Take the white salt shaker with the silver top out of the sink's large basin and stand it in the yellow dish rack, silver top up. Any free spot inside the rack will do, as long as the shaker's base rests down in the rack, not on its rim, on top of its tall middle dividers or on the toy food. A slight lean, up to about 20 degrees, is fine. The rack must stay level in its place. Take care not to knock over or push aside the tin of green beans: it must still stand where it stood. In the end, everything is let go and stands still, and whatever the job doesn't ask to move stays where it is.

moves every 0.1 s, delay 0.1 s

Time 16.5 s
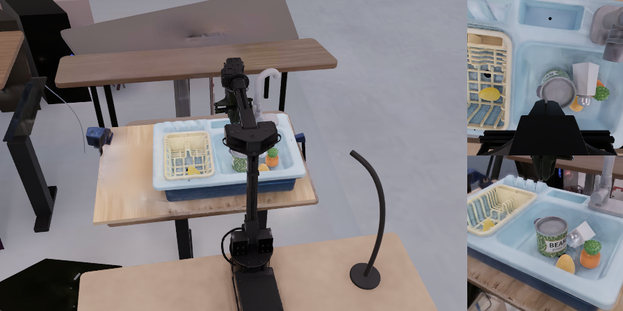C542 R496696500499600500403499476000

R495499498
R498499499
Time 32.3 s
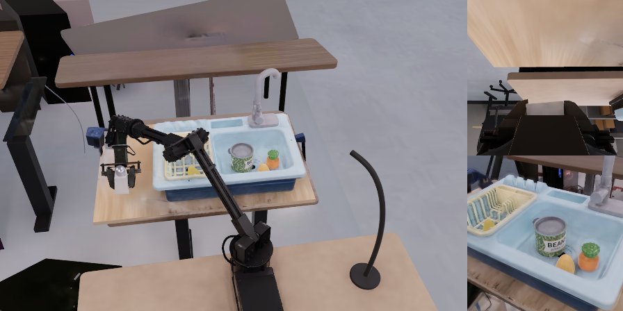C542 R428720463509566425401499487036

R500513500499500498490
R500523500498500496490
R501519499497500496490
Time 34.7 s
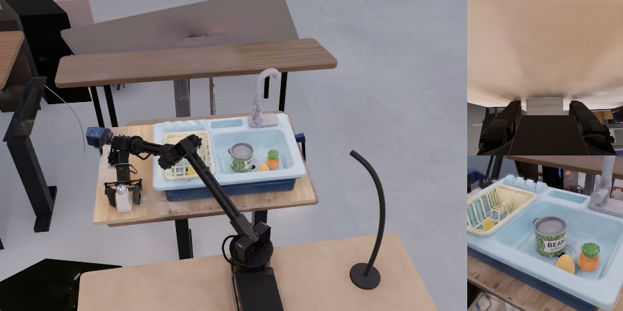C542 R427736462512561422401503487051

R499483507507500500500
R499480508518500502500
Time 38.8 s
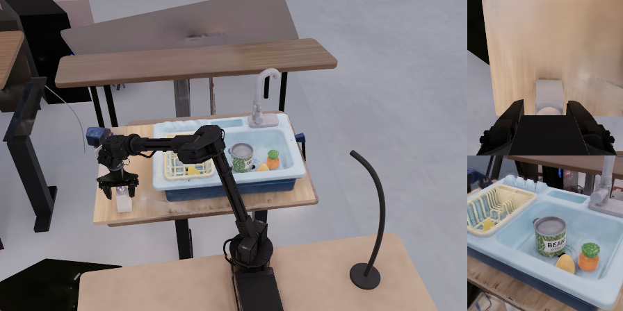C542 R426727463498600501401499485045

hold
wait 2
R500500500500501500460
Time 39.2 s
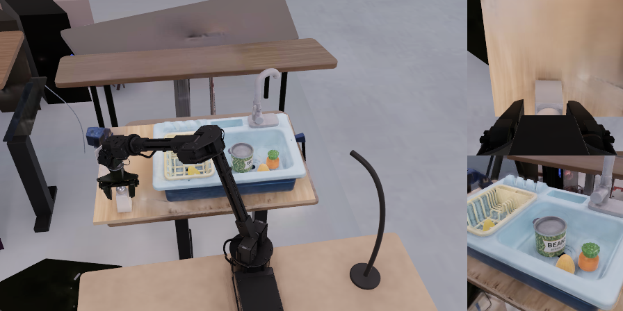C542 R426727463499600501401499485045

R500500500500501500460
R500500500500500500470
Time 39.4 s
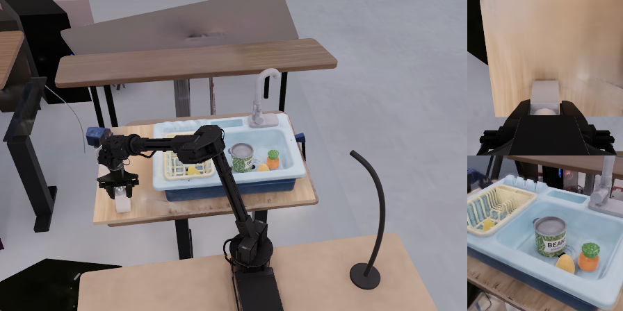C542 R426727463499600501401499486029

R500500500500500500472
R500500500500500500472
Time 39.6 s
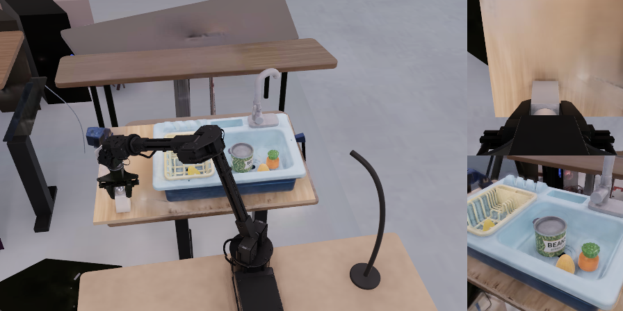C542 R426727463499600501401499486029

R500500500500500500472
R500482500
R500464500
R500450500
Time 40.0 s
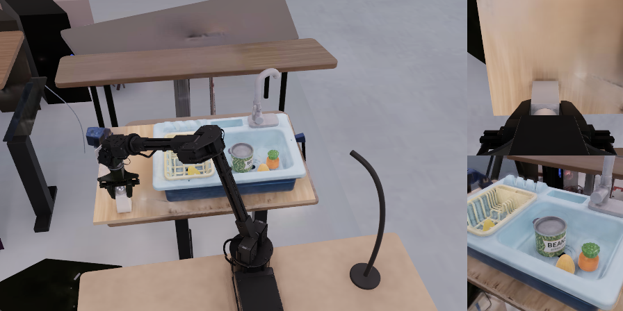C542 R427724463502600499401502486029

R498441500501500503490
R505443504501500503490
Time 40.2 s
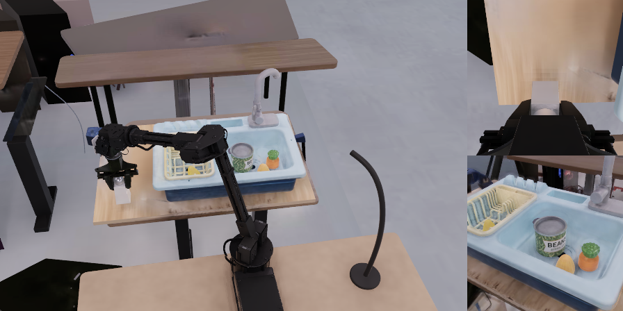C542 R427713463502600499401502487029

R513448508
R529467519
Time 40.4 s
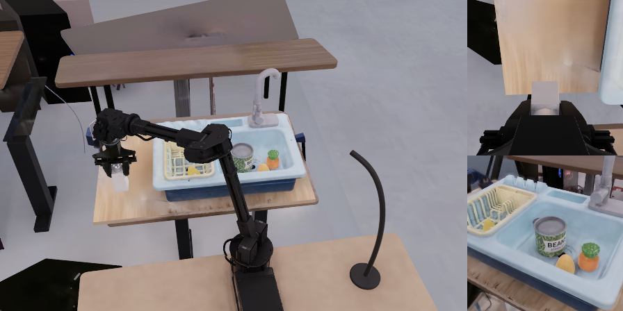C542 R429704464501600499401501488029

R541486529
R548494533
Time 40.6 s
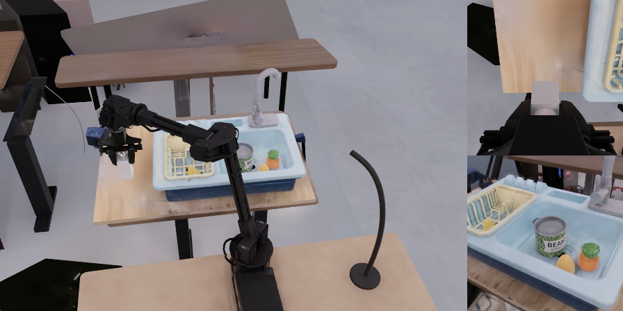C542 R436700469500600500401500486029

R549495534
R548495533
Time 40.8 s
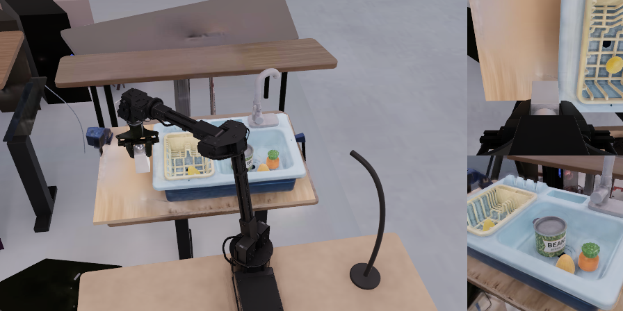C542 R445700476501600500401501486029

R548495533
R539507526501502502490
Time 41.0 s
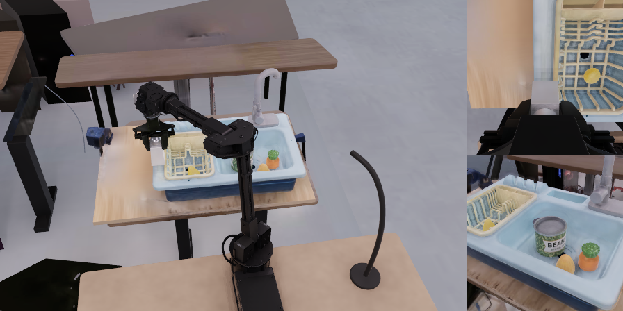C542 R454700482501600501401501486029

R529519519
R516523508
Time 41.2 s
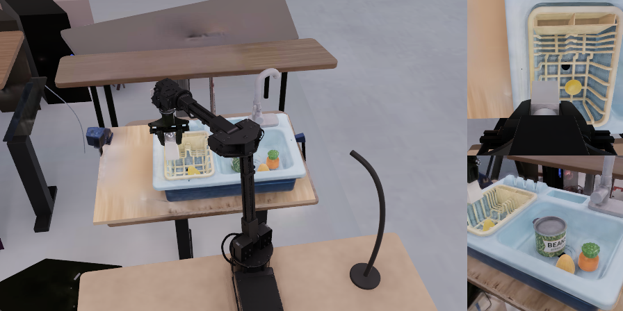C542 R460704487500600502401500488029

R506522501
R500512499
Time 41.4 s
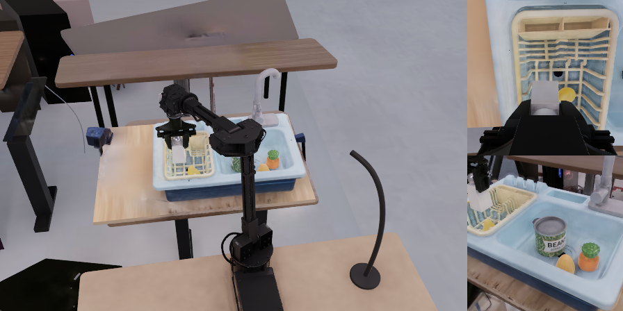C542 R462708488500600503401500489029

R499503498
R499499498
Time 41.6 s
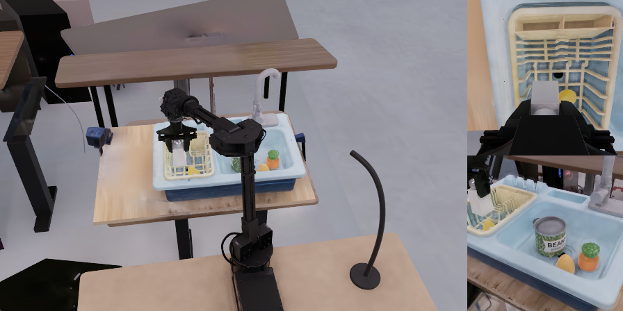C542 R462709488500600503401500489029

hold
hold
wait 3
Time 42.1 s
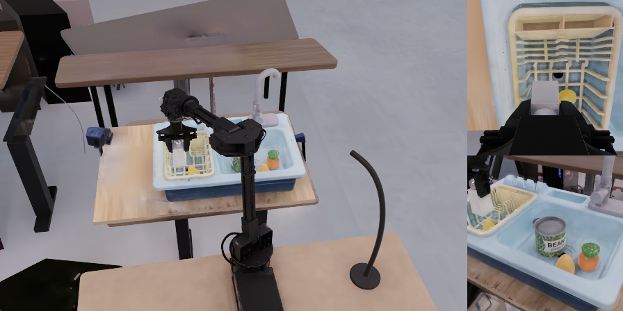C542 R462709488500600503401500488029

hold
R499507500
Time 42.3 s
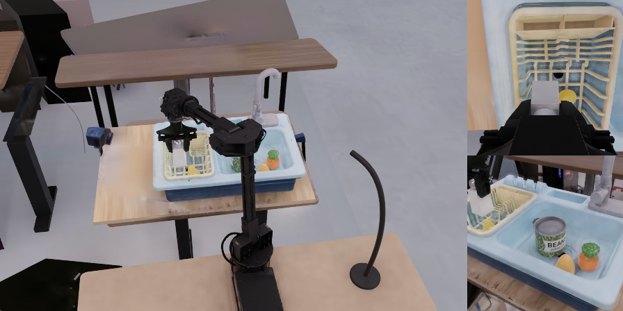C542 R462709488500600503401500488029

R499513501
R500514500
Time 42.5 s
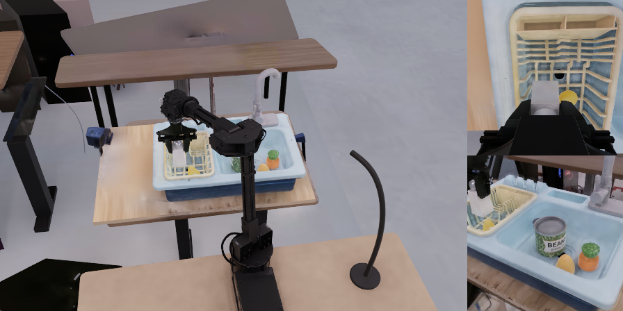C542 R462711488499600504401499488029

R500510500
R500509500
